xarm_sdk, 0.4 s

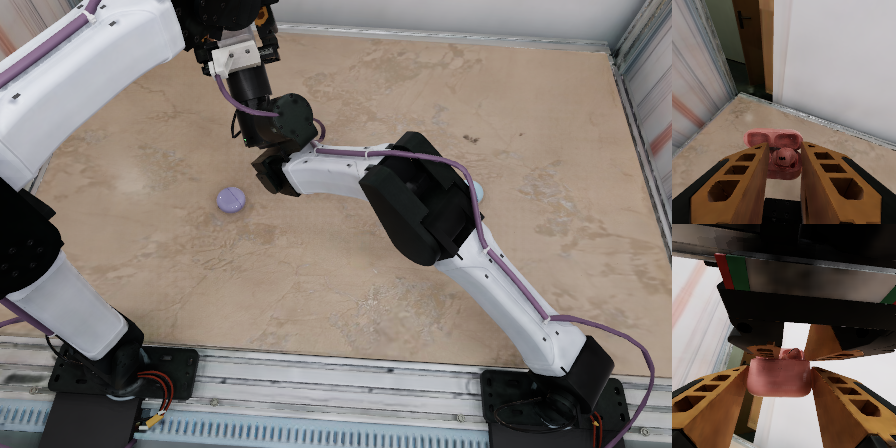R 431 185 307, 69 30 65, 27 -95 15, 60. L 439 178 337, 86 26 -45, 35 -93 12, 26. Camera -125 8 716, 48 1 -87, 6 -100 2
right.set_servo_cartesian([431.0, 184.6, 307.1, 13.2, -47.8, -174.2])
right.set_gripper_position(554)
left.set_servo_cartesian([439.1, 178.0, 336.9, 164.9, -62.5, 34.0])
left.set_gripper_position(238)

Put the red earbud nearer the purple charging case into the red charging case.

right.set_servo_cartesian([430.3, 184.3, 308.2, 13.0, -47.5, -174.0])
right.set_gripper_position(517)
left.set_servo_cartesian([436.7, 179.0, 347.2, 164.7, -63.1, 33.3])
left.set_gripper_position(338)
